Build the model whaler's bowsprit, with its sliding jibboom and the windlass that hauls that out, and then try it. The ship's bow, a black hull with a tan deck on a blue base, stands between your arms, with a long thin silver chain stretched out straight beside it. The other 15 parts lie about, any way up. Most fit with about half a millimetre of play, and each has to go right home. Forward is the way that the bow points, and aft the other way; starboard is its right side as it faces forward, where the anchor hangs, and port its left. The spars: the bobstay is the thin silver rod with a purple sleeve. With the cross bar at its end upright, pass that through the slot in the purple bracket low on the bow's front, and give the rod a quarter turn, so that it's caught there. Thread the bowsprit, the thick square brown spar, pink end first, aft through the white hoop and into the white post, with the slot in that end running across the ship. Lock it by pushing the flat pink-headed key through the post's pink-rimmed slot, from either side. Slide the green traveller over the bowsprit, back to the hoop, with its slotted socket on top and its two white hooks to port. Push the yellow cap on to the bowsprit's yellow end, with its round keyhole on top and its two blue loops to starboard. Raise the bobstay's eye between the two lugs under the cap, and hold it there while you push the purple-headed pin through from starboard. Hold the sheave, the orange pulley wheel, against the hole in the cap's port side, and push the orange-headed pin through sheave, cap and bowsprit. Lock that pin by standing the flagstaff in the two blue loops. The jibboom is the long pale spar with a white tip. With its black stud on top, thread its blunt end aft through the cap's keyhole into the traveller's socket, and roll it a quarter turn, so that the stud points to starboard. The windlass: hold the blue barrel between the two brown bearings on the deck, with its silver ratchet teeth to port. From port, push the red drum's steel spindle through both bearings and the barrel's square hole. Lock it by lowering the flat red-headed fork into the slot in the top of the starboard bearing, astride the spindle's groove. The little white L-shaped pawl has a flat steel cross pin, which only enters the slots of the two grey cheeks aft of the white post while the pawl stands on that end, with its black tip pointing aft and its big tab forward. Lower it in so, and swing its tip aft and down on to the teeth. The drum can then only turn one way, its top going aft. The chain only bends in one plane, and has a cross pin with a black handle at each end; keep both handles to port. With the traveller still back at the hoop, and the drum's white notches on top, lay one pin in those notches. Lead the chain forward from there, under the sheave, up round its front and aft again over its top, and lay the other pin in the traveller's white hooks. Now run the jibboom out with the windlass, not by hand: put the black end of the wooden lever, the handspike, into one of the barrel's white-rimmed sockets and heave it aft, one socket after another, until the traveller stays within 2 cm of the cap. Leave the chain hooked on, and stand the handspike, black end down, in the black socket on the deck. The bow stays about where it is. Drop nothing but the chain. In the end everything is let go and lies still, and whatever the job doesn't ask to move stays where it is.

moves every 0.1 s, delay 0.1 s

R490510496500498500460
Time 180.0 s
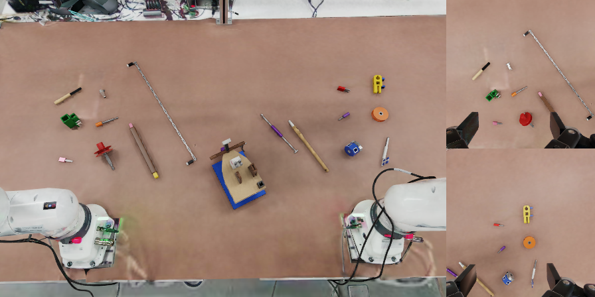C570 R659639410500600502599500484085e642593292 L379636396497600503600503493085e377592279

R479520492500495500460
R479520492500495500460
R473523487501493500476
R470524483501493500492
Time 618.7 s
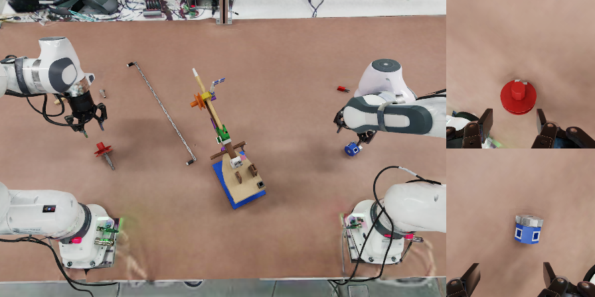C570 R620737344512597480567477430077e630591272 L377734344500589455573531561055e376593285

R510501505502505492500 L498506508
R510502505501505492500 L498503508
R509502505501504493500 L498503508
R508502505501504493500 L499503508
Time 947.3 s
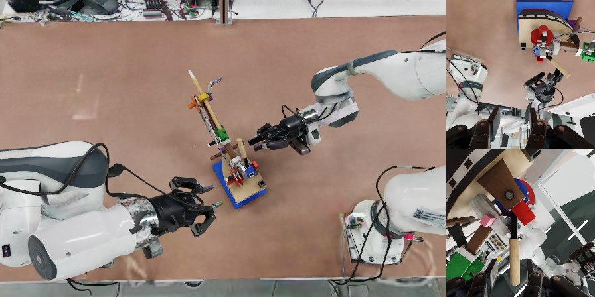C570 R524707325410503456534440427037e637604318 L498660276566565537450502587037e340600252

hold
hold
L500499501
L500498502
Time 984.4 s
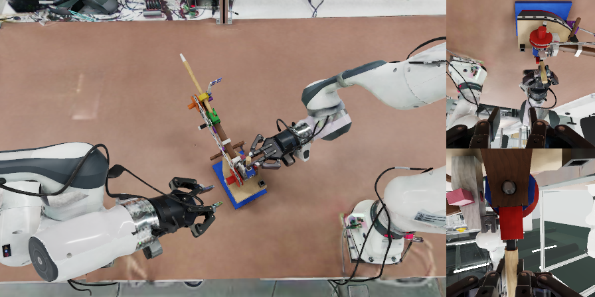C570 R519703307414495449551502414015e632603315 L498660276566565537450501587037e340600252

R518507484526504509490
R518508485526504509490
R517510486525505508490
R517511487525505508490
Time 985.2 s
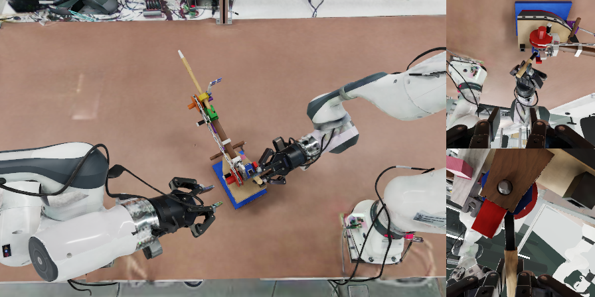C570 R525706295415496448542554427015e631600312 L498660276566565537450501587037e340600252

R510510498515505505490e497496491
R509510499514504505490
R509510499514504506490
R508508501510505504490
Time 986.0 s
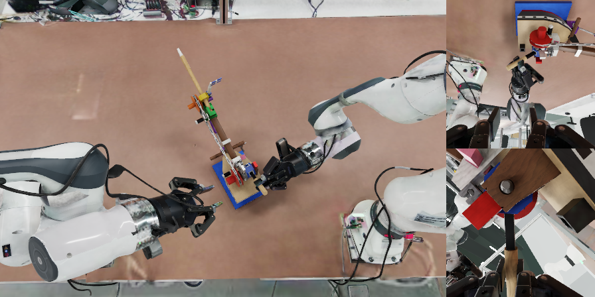C570 R528711291415499448533577445015e631601312 L498660276566565537450501587037e340600252

R506508503507505504490
R506505505504505502490
R505504506501504501490
R505503506500504500490
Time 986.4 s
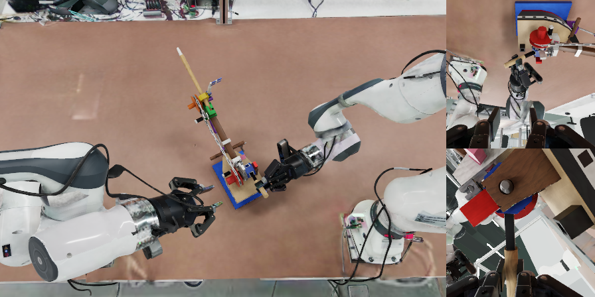C570 R529713290415498448529582451015e631602315 L498660276566565537450501587037e340600252

R504502507500504500490
R504502507500504499490
R504502507500504499490
R504502507500504499490
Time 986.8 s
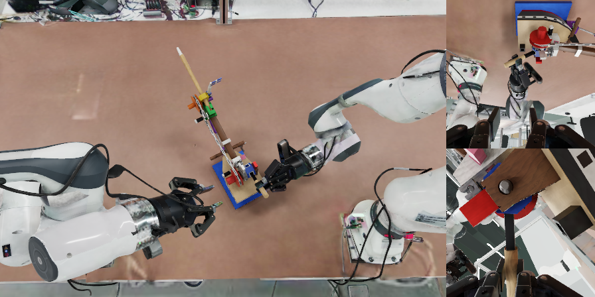C570 R529713290414498448528582450015e631603315 L498660276566565537450501587037e340600252

R504502506500503499490
R504501506
R503501506
R503500506
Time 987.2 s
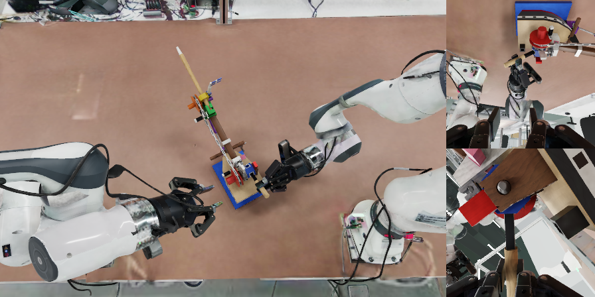C570 R529713290414498449528582450015e631603315 L498660276566565537450501587037e340600252

R502500506
R502500506
R502500506
R502500506
R502500506
R502500506
R502500506
R503504504505502502490
R504508502510502505490
R505511500514502507490
R504514499516502509490
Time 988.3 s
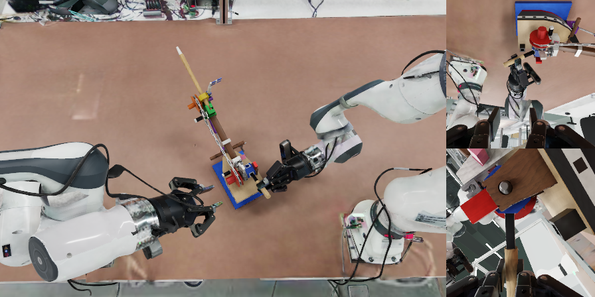C570 R530714290413499450525586455015e632603316 L498660276566565537450501587037e340600252

R502514499514501508490
R501513499512500507490
R500510500509500505490
R499507501507499504490
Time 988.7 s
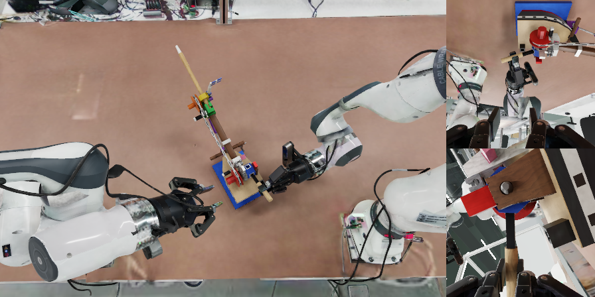C570 R532718288412499452516593468015e632606320 L498660276566565537450501587037e340600252

R500502499504499502490
R501499496
R501497495500498500490
R503496493
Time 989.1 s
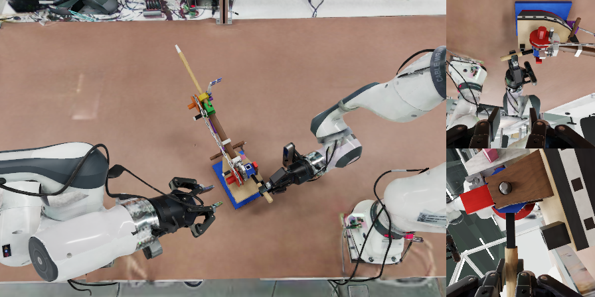C570 R532719288412499452514595472015e633607322 L498660276566565537450501587037e340600252

R504494490
R505493488
R505493488
R505493488
R505493489
R504493490
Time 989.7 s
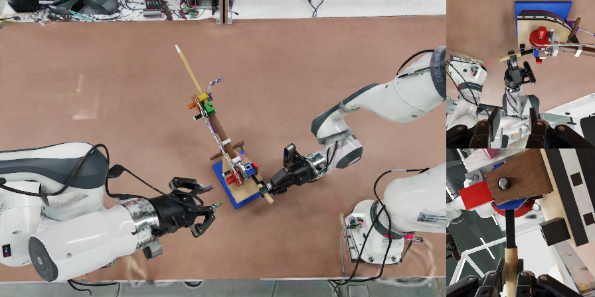C570 R533719287412498452513595471015e633607322 L498660276566565537450501587037e340600252

R504494490
R503494491
R503494491
R503494492
R503495493
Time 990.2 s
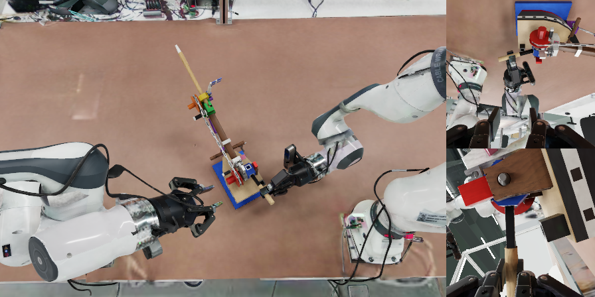C570 R533719286412498452513595471015e633607322 L498660276566565537450501587037e340600252

R501495496
R497494504
R494493508
R494493509
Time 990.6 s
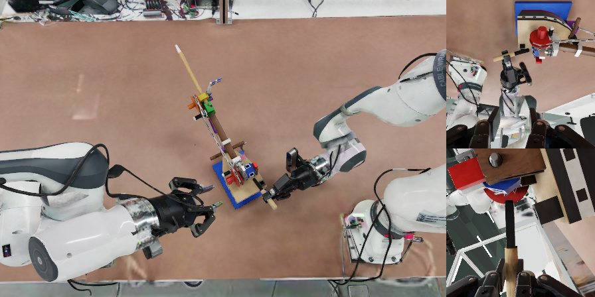C570 R535719283413500450516595472015e632605319 L498660276566565537450501587037e340600252

R495494507
R495496506
R496498504
R496499503
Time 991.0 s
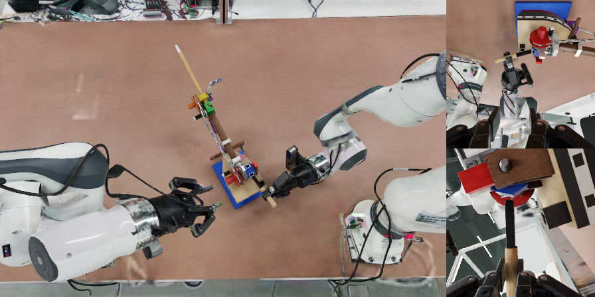C570 R535717284413500451515595472015e632604317 L498660276566565537450501587037e340600252

R497500501
R498500500
hold
R499500498
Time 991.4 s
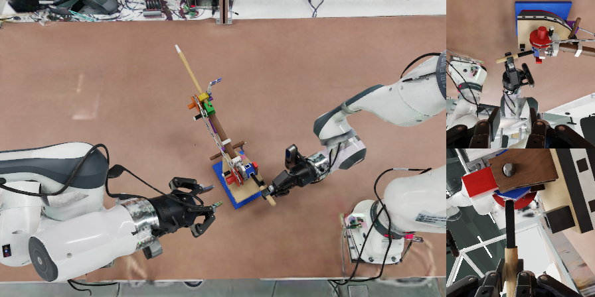C570 R534717285413500451515595472015e632604317 L498660276566565537450501587037e340600252

R499500498
hold
hold
hold
hold
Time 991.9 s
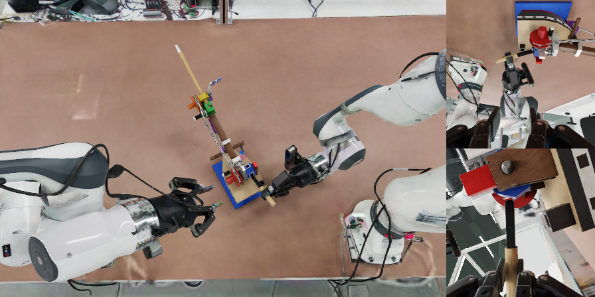C570 R534717285413498451515595471015e632604318 L498660276566565537450501587037e340600252

R501502501
R501502501
R501502500
R501502500
R502502500
R504500495495499496490
R507497490489499493490
